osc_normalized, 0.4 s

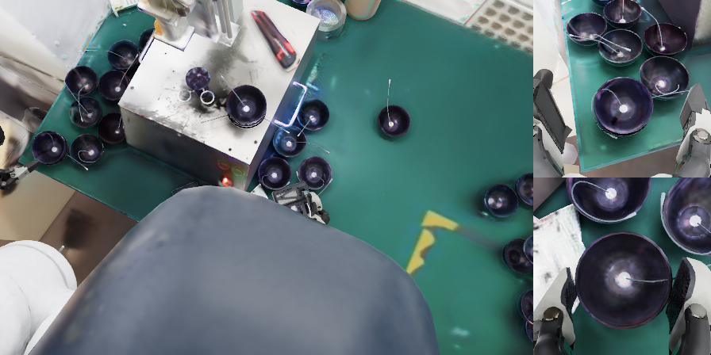R 297 1 51, 49 50 -72, 71 -70 -1, 78. L 147 577 125, 92 -24 -31, -25 -97 0, 96. Camera 169 8 978, 17 8 -98, 44 -90 0

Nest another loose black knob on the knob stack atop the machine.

[0.065, 0.095, 0.516, 0.005, 0.001, 0.163, 0.38, 0.000, 0.000, 0.000, 0.000, 0.000, 0.000, -0.60]
